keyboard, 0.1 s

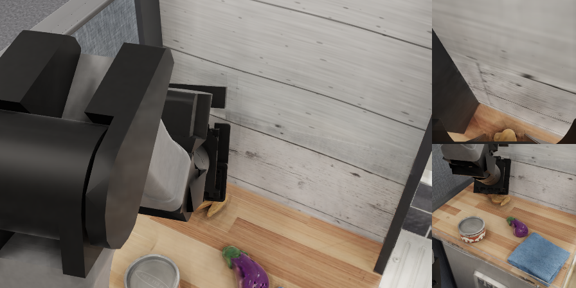R -32 596 513, 9 61 79, 99 0 -11, 50. Camera 612, 0 71 70, 100 0 0

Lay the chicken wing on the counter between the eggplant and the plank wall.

> r1 x2
